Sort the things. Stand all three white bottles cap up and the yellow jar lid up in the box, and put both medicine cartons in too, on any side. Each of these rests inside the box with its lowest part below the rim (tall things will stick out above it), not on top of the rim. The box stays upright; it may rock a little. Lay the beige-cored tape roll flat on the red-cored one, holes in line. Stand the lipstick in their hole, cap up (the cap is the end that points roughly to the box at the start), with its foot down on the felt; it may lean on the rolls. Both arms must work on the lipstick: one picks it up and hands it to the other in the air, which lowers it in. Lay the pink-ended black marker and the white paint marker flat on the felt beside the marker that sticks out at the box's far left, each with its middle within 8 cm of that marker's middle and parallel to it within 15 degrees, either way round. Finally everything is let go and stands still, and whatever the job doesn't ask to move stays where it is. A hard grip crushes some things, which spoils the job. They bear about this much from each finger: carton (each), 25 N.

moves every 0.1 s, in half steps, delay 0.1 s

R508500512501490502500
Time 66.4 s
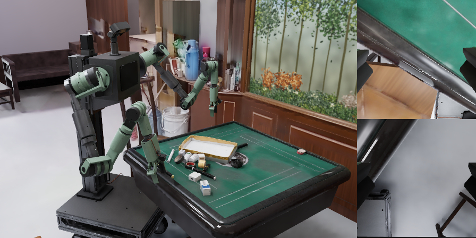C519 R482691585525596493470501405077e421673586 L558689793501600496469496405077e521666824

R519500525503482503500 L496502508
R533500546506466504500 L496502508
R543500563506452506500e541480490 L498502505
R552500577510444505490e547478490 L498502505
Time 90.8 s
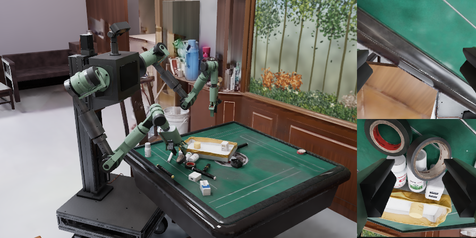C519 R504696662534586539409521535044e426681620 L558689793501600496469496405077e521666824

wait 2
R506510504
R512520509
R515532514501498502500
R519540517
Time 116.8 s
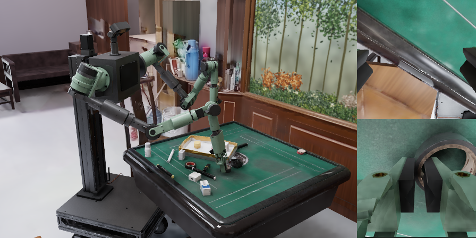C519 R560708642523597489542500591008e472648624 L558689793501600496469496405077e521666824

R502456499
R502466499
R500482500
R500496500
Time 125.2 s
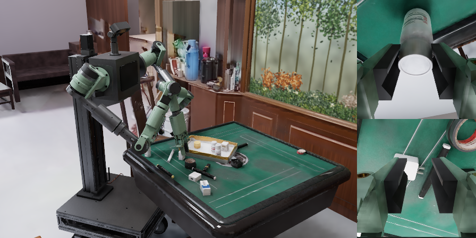C519 R510684640523597489542500591023e459661612 L456696689458591496509500400029e515644761

L500454500e537448489
L504458499
L504466499
L500482500
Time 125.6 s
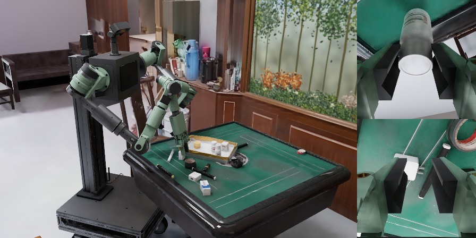C519 R510684640523597489542500591023e459661612 L456688689458591496508500400029e519637759

L500496500e513484500
Le513486502
hold
hold
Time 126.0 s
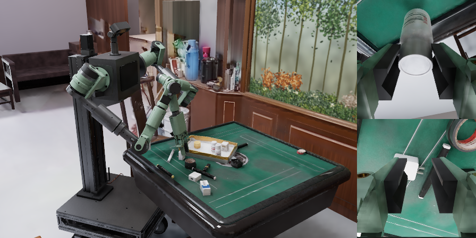C519 R510684640523597489542500591023e459661612 L456686689458591496508500400029e521634759

hold
R507502485507508502500 L516494503
R515506471512516504500 L532488506500496500500
R528514446520530510513 L563476512500492500500
R538518425530542513512 L589468518502490499500e560460538
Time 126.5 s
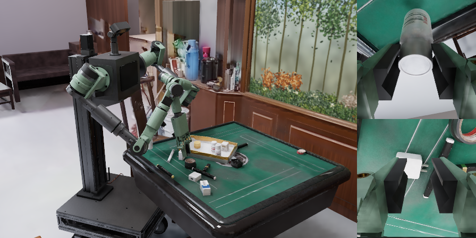C519 R513684635519598494550495586025e458660610 L461684690458591495511500401029e524633761

R543522411533552516519 L602464519501488497500e564454543
R547524403534556520512 L607462520501488497500
R549524398532556525512e520458442 L610466519502488499500
R551522397531558527506e530444441 L608466519500488500500
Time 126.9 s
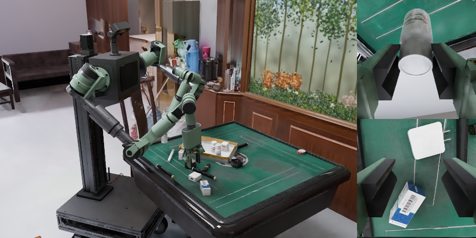C519 R522690616506599513581487557044e459656601 L483677694460591493519501402029e535626770

R546518408526552525500 L609470521500488500500
R541516418524546526500 L609476521502488499500
R532510440517532519500 L589504518502490499500
R522504459508520512500 L570526514500494500500
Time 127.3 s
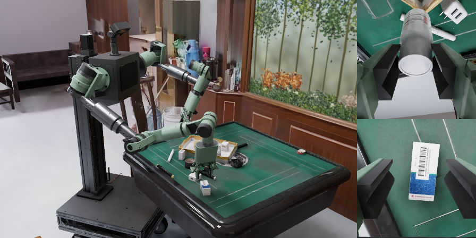C519 R532695597496595531598497522048e466644591 L506671699461591490527501404029e542621779

R511500483504510505500 L539554510
R503498497 L514574504e484550510
L505576502e479552505
L500568500
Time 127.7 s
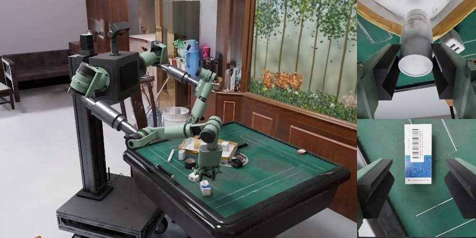C519 R534695593495594534599500515048e469638588 L514684701461592490529502404029e542627783

L498552501
L498536501
L500520500
L500510500
